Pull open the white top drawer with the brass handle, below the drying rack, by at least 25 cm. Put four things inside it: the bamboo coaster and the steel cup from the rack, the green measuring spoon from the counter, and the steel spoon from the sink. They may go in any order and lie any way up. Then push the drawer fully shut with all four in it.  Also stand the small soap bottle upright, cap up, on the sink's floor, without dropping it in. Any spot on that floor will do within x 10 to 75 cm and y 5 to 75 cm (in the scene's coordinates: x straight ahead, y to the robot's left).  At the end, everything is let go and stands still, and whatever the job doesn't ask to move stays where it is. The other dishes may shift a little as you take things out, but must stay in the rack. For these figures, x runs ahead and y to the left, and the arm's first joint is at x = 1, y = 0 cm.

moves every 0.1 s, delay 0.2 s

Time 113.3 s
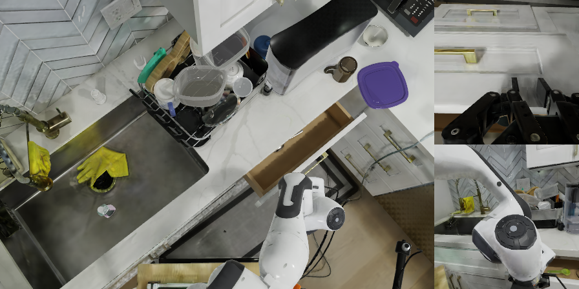C577 R557872294473588539421503439030e519730214

R464502543508498511500
R472502534506498509500
R475502529505498508500
R478501526504498507500
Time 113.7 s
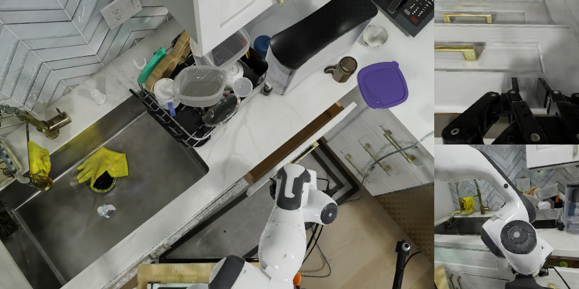C577 R550873303468583545421502439030e521732217

R479501524504498506500
R480500522504498506500
R481500521503498506500
R482500519503498505500
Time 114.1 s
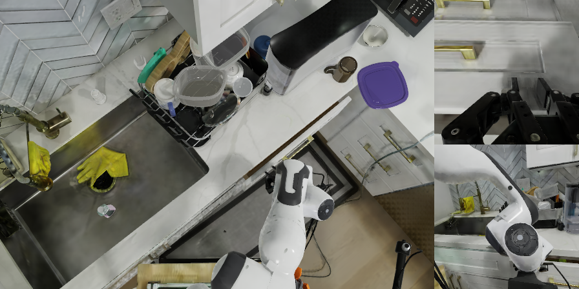C577 R547873308465581548421502439030e522733219

R483500518503498505500
R483500518503499505500
R483500518503499505500
R485500516502498505500
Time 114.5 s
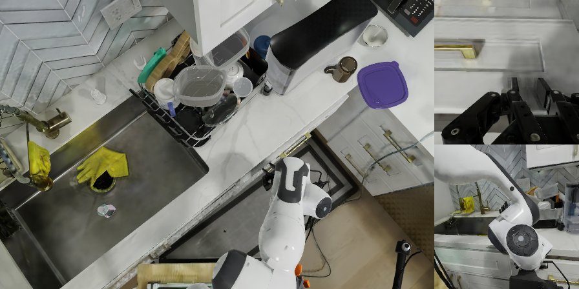C577 R545873311464579550421502439030e523734220

R487500514502498504500
R488500512501498504500
R489499510501498504500
R490499509501498504500
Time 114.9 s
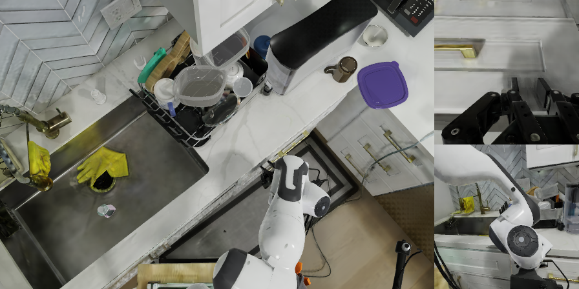C577 R544873312463578550421502439030e523734221

R490499509501499504500
R490499508501499503500
R492499507
R494499504
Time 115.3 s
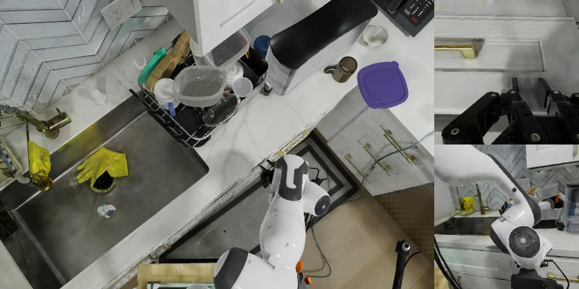C577 R542873314461577551421501438030e523735221

R497499501
R497499500
R497499500
R497499500
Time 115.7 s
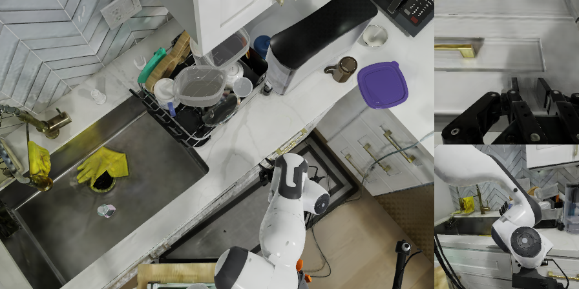C577 R542873315461577551422501438030e524735222

R497499500
R497499500
R497499500
R497499500
R497499500
R497499500
R503489494500500501540
R508479487500500501540
R516464477500500501540
R526451466499500499540
R533444456498501498537
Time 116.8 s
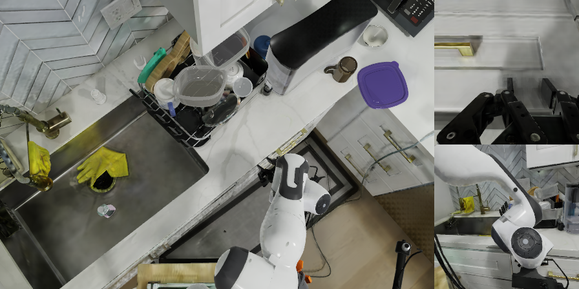C577 R542871315458575551422500437051e522734219

R535443448497502497528
R524460454496503498519
R513477463496503498510
R504493472495502498500
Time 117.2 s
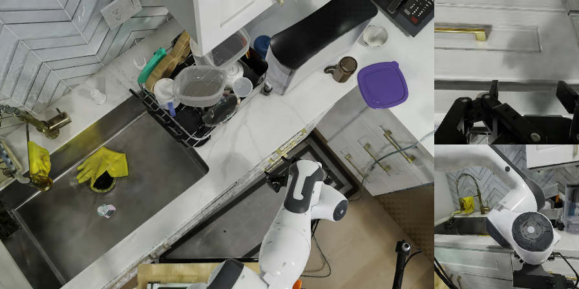C577 R551855308457574553423501436087e518730212

R501501476495502498500
R502503479495502498500
R504503480495502498500
R505500483496502498500
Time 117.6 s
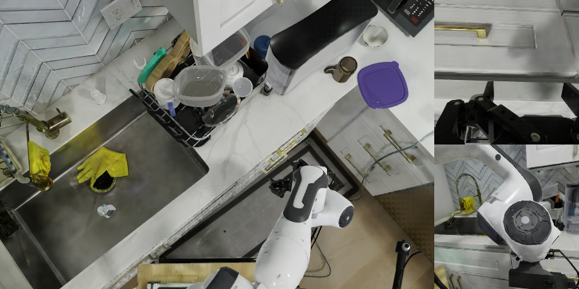C577 R551853305457574551423500436088e514727208

R506499488498502498500
R505498494
R503499498
hold
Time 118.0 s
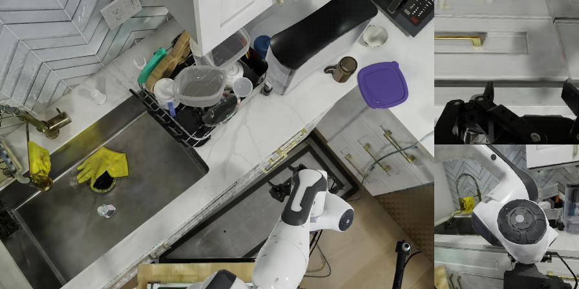C577 R551853301459576550422499437088e513727207

R501502502
R501503502
R500503502
R500502502
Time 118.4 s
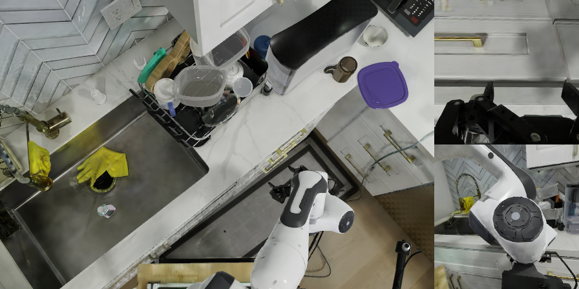C577 R552853301460576550422500438088e512727206

R500502503
R500502503
R500502503
R500502503
R500502502
R500501502
R501501502
R501500502
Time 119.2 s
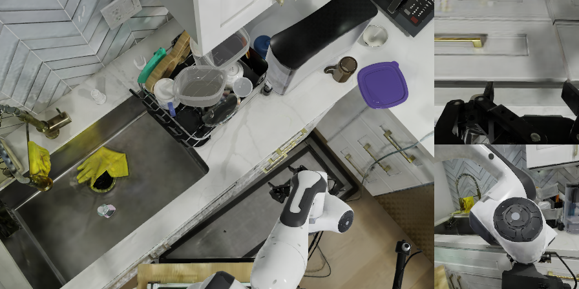C577 R552853301460577550422499438088e513727207

R501499502
R501499502
R501499502
R501499502
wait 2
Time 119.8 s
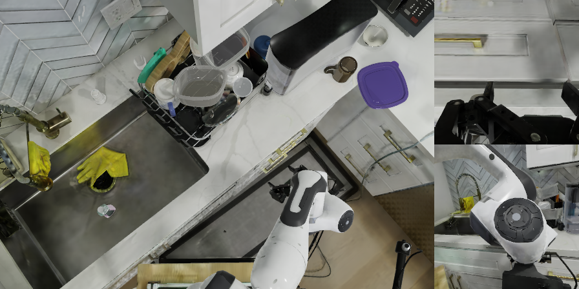C577 R552853301460577550422500438088e513727207

hold
hold
hold
hold
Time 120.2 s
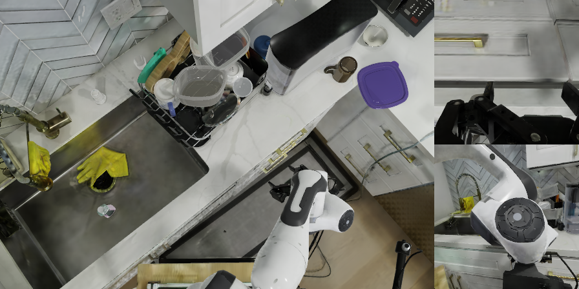C577 R552853301460577550422500438088e513727207

hold
hold
hold
hold
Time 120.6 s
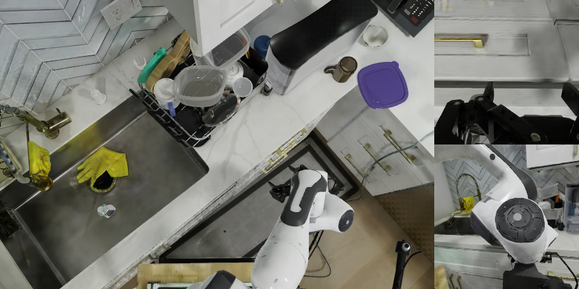C577 R552853301460577550422500438088e513727207

hold
hold
hold
hold
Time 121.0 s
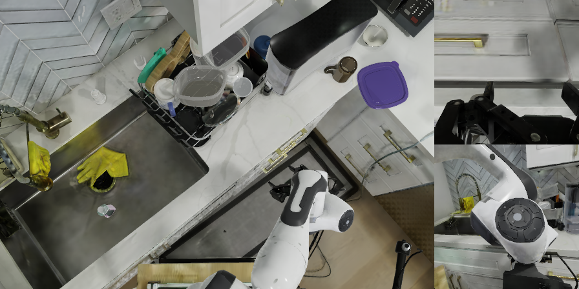C577 R552853301460577550422500438088e513727207

done
